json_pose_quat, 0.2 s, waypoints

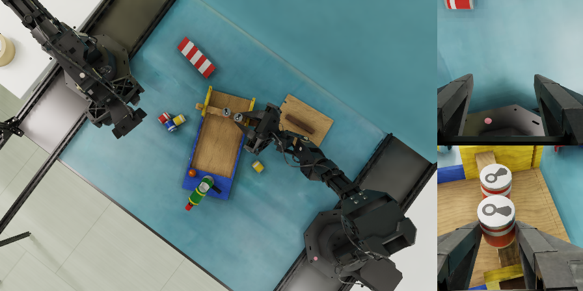R 129 0 78, -10 88 -46, 99 12 2, 25. L -50 268 167, -5 -20 -98, -97 24 1, 46. Camera -27 -23 1068, 5 3 -100, 59 -81 0
{"right": {"position": [0.129, 0.000, 0.078], "rotation": [0.383, -0.563, -0.643, -0.350], "gripper": 0.025}, "left": {"position": [-0.050, 0.268, 0.167], "rotation": [0.083, 0.615, -0.782, 0.062], "gripper": 0.046}}

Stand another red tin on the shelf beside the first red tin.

{"right": {"position": [0.132, 0.004, 0.083], "rotation": [0.389, -0.560, -0.639, -0.357], "gripper": 0.000}, "left": {"gripper": 0.047}}
